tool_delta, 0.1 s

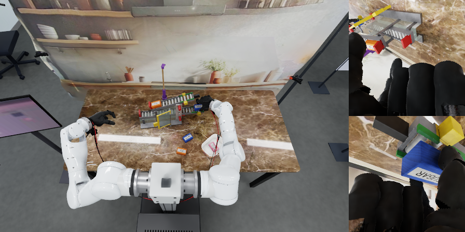R 196 1151 789, -57 82 -7, 12 0 -99, 39, tips 1 -115 211, 10 -170 196, -24 -127 100, -12 -128 91, 9 -120 81. L -372 995 574, 88 47 -1, -21 41 89, 52, tips -39 111 206, -24 173 201, -28 125 101, -16 123 93, 2 118 87. Camera 1264, 0 85 53, 100 0 0

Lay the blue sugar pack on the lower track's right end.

R504501507500500500492t499500500i500500500 L500500500500500500499t500499500i500500500r500500500l500500500
